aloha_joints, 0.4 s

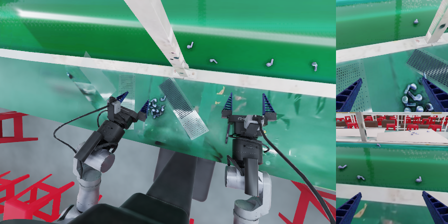R joints 11 -15 10 -109 -8 13 -88, 440 -211 98, 96 15 -25, 16 -99 2, 103. L joints 25 10 -6 -134 13 45 95, 350 212 94, 82 -13 -56, -15 -99 1, 103. Camera 365 -74 686, -8 23 -97, 21 -95 -24
[0.433, 0.173, -0.101, -2.332, 0.221, 0.790, 1.657, 1.00, 0.197, -0.262, 0.178, -1.908, -0.143, 0.221, -1.531, 1.00]

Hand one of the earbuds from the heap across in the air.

[0.239, 0.237, -0.139, -2.380, 0.169, 1.230, 1.575, 0.87, 0.197, -0.262, 0.178, -1.908, -0.143, 0.221, -1.531, 1.00]
